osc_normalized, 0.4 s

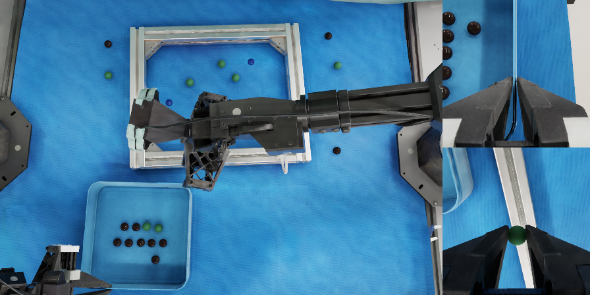R -16 34 112, 2 19 -98, 99 -13 0, 14. L -258 193 62, 0 -73 -68, -100 0 0, 3. Camera -159 11 791, 21 -3 -98, 2 -100 3

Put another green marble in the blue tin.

[-0.323, 0.139, -0.032, -0.023, 0.004, 0.123, 1.00, 0.000, 0.000, 0.000, 0.000, 0.000, 0.000, 1.00]
